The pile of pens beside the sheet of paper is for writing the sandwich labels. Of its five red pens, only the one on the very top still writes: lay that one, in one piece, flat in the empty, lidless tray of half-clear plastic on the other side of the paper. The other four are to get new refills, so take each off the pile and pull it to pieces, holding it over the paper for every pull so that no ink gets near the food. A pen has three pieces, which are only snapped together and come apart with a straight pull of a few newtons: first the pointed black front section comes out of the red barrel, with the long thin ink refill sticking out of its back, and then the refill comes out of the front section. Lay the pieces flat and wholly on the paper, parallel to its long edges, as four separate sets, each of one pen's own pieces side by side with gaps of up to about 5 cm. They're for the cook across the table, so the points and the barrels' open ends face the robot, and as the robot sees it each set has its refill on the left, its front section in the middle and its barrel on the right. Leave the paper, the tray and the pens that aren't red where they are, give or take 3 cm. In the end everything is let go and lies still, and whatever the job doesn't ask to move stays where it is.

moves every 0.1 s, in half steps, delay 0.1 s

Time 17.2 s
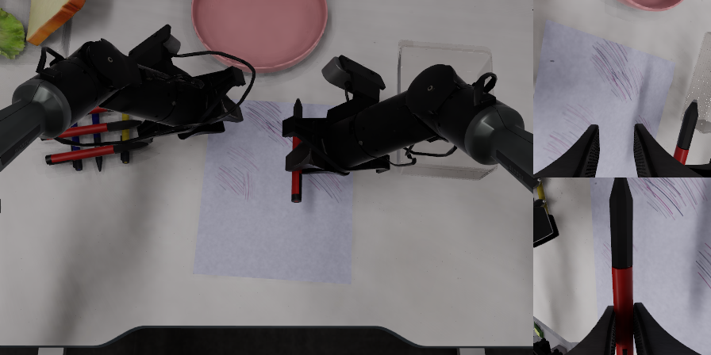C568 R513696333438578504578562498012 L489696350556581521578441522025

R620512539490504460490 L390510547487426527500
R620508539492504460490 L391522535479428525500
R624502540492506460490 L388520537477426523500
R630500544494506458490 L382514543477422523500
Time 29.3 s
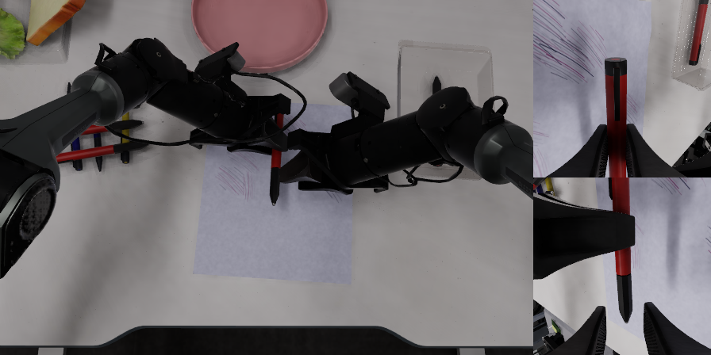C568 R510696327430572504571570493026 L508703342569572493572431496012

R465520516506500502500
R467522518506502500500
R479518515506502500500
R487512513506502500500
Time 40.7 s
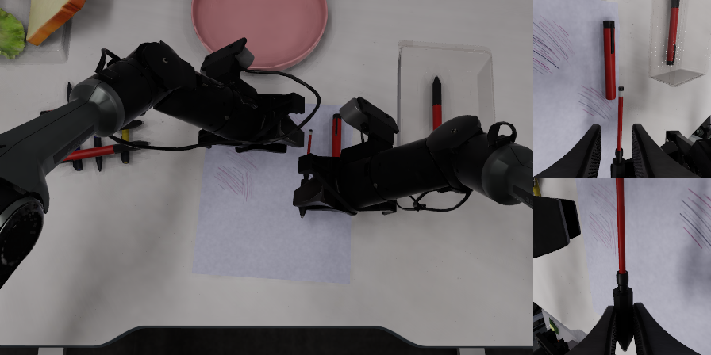C568 R513701322430572505571570492012 L511695339569572500572431495022

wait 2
L504496506502500498500
L509490512
L521500511504502498500
L532510509506504498500
L534518504506504500500
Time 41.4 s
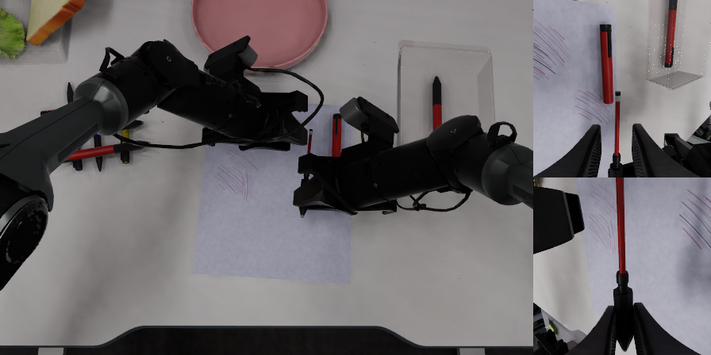C568 R513701322430572505571570492012 L514696340570571500571430493022

L534518504506504500500
L524510505
L518504505
L508506502500500498500
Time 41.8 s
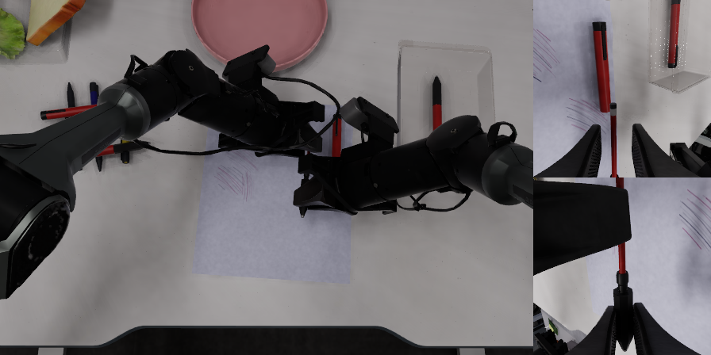C568 R513701322430572505571570493012 L518700339569572500572431491022

L502510496498500500500
L500506496
hold
hold
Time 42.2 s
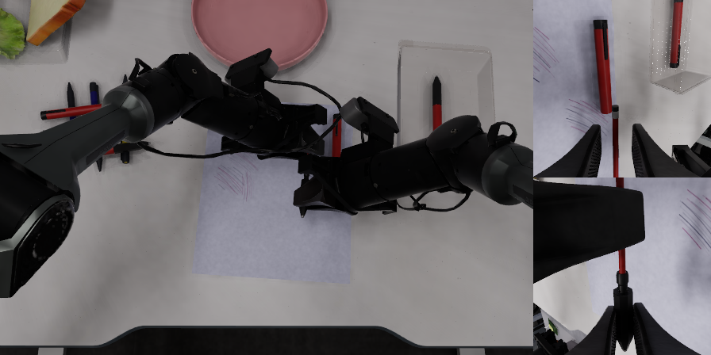C568 R514701322430572505571570493012 L518701339570572499572431492022

hold
hold
L498500500500500500478
L500498500500500500478
L500498500500500500492
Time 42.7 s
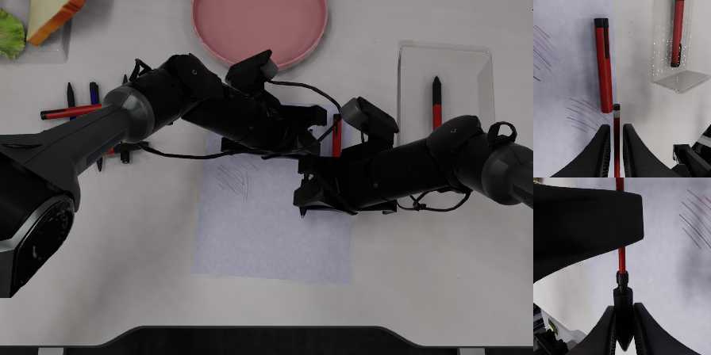C568 R514701322430572505571570493012 L518701339569572499572431491006

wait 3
R495502476496490500490 L493474530508494496498
R492504452490480502490 L487448559516486493498
R489504440488478503490 L485446569520484493498
R487506431484476503490 L482446579522480493498
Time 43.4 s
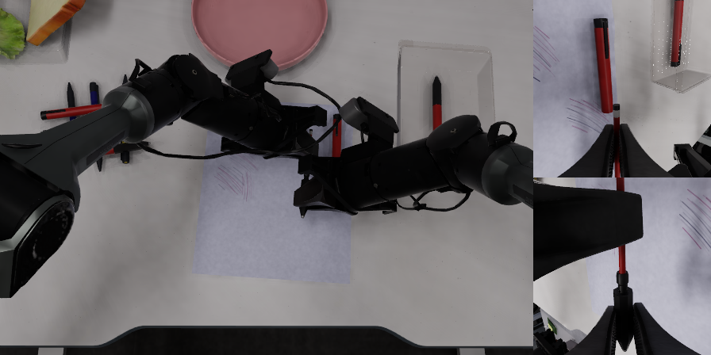C568 R513701321430572504571570493012 L518701339569572500572431491003

R488500447490484502490 L481466563514486497498
R491492472496498502490 L486488535504496500498
R495490484502506502490 L497496516496504500498
R500488494506512502490 L504506504492510502498
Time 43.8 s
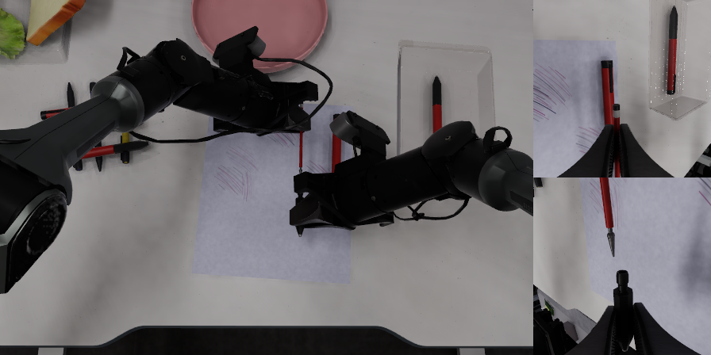C568 R512700315430571498571570497012 L516698348570571509571430492003

R502490498508514502490 L510514496488516505498
R502492498508514502490 L514514493488518505498
R502502496504510500490 L504512502495512516498
R500512496498506498490 L494510508499506526498
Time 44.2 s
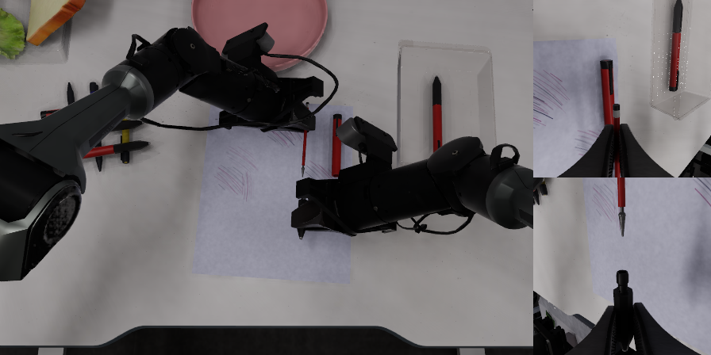C568 R513699314430572505571570495012 L518700349568573500573432491003

R500512498 L479522529502500550498
R498508498 L468536544505496570498
R498506498 L464546542503494568498
R498504498 L463552532503492556498
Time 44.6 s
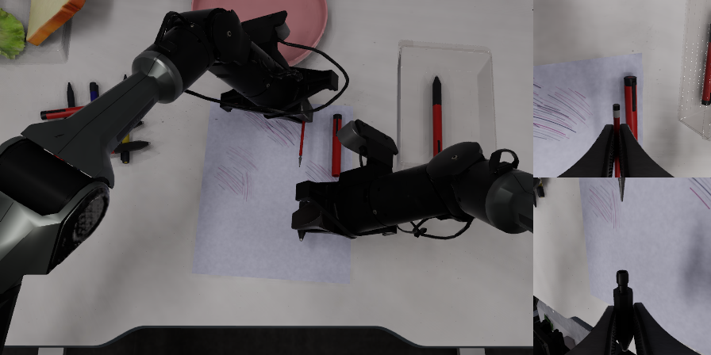C568 R513700314431572505572569495012 L516705355544590503590457490003

R498504498 L483550515499496530498
R498504498 L500544502498498510498
R498504498 L506530498
R498504498 L504520500
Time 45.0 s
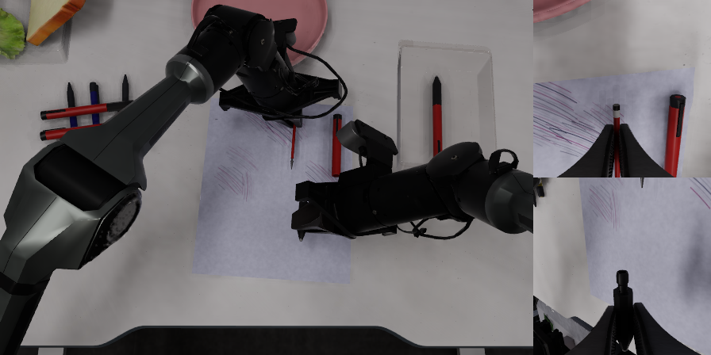C568 R513700314431572505572569495012 L514712355532595502594468492003

R500504498 L502512502
L502506502
L502504502
hold
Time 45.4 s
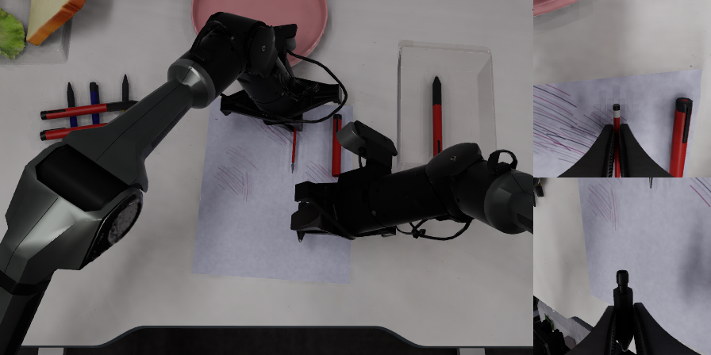C568 R512700314431572505572569494012 L514714355532595502594468493003

hold
hold
hold
hold
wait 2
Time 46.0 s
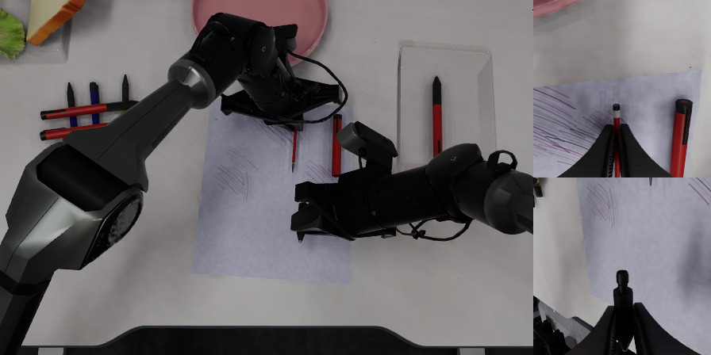C568 R513701314431572505572569494012 L514714355533594503594468492003

hold
L500498500500500500523
L500500500500500500523
L500500500500500500515
hold
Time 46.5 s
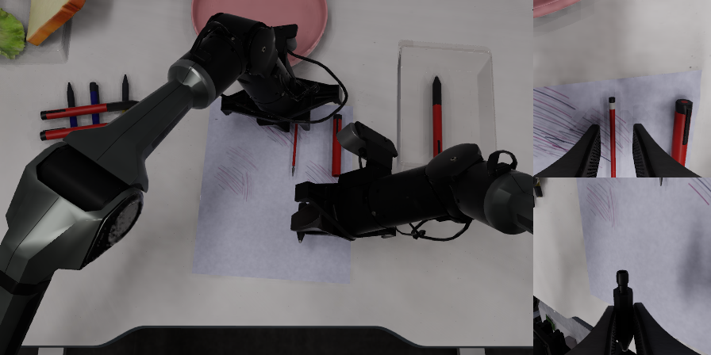C568 R513701314431572505572569494012 L514714355533594503594468492024

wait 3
L476468505500498504500
L452436510500496508500
R503498520502500492490 L435428515502480508500
R508496538503498484490 L423434522504466508500
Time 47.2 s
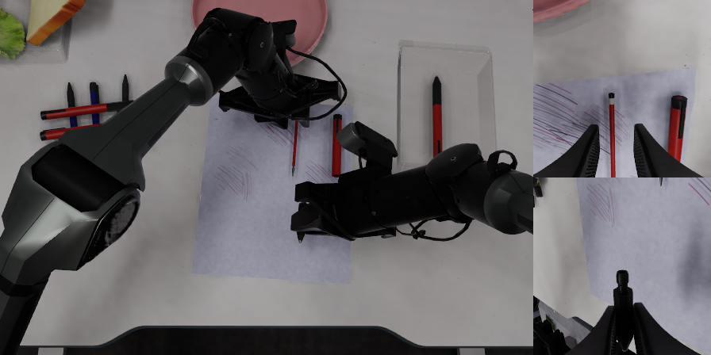C568 R513701314431572505572569493012 L511708356531595503595469493024

R513502557499496470490 L407460522502448508500
R517508565494494456490 L397478521498438510500
R526518585489496442490 L385486519497430512500
R532522595489498432490 L379486520495424512500
